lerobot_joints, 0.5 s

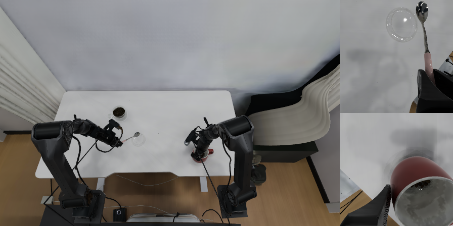R joints 18 120 -42 0 15 -33, 255 -217 75, 0 0 -100, 79 -61 0, 98. L joints 6 115 -47 -49 38 86, 290 224 127, 0 -47 -88, -64 -68 36, 11. Camera -88 -26 1059, 52 -2 -86, -3 -100 1
{"right_j1.pos": 18.2, "right_j2.pos": 119.9, "right_j3.pos": -41.9, "right_j4.pos": 0.2, "right_j5.pos": 15.3, "right_j6.pos": -32.7, "right_grip.pos": 99, "left_j1.pos": 6.0, "left_j2.pos": 115.3, "left_j3.pos": -47.2, "left_j4.pos": -49.2, "left_j5.pos": 37.6, "left_j6.pos": 86.5, "left_grip.pos": 11}

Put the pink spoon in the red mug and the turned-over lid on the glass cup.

{"right_j1.pos": 11.5, "right_j2.pos": 98.0, "right_j3.pos": -38.5, "right_j4.pos": 3.5, "right_j5.pos": 33.8, "right_j6.pos": -34.9, "right_grip.pos": 100, "left_j1.pos": -15.1, "left_j2.pos": 114.4, "left_j3.pos": -54.1, "left_j4.pos": -47.2, "left_j5.pos": 43.8, "left_j6.pos": 44.4, "left_grip.pos": 0}
